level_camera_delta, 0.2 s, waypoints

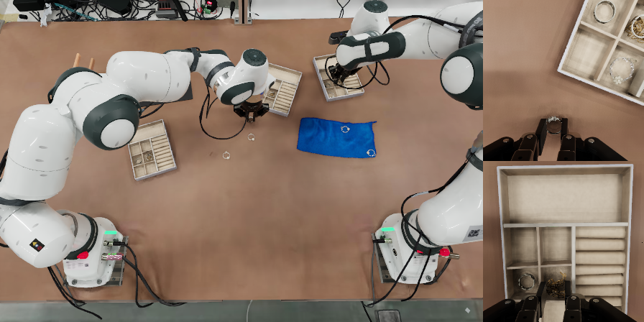R 392 999 734, 0 100 -1, 98 0 20, 25. L 27 1017 568, -1 100 -1, 100 1 3, 21. Camera 1035, -1 93 35, 100 1 0

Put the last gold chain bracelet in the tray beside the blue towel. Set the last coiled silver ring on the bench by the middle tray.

R500497499500500500475 L500500500500500500479
